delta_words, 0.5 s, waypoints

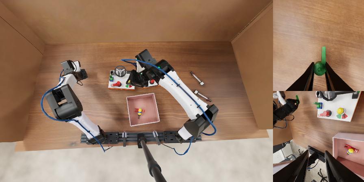R -31 641 254, -60 80 0, 80 60 -2, 35. L -394 851 408, -8 85 52, 95 -10 30, 22. Camera 899, 0 95 31, 100 0 0

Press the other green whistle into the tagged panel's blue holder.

R left 7 up 1 ccw 1 tipleft 1 open 1 L right 68 up 50 near 42 tipaway 5 cw 12 tipright 10 close 22
